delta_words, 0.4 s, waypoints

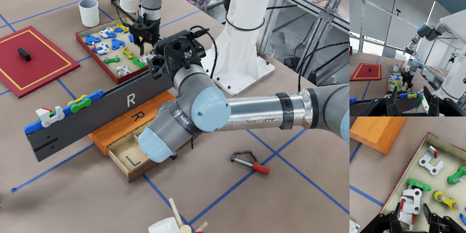R -48 880 1105, -2 100 -9, -91 1 41, 62. L 18 539 714, -27 23 93, 89 -32 34, 69. Camera 904, 5 75 66, 100 -7 0

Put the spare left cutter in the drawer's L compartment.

R right 2 down 1 tipaway 0 close 40 L away 1 tipaway 1
